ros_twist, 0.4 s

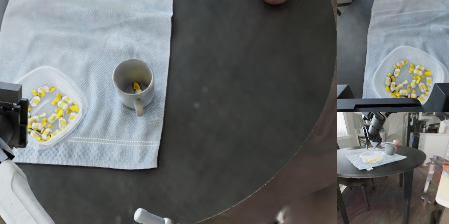R 551 214 116, 74 -20 -65, -35 -93 -12, 42. Camera 162 -10 1003, 35 -9 -93, -26 -97 0

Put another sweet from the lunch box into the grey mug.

twist: {linear: {x: 0.058, y: -0.024, z: -0.023}, angular: {x: 0.01, y: -0.02, z: 0.00}}
gripper: {position: 0.030}
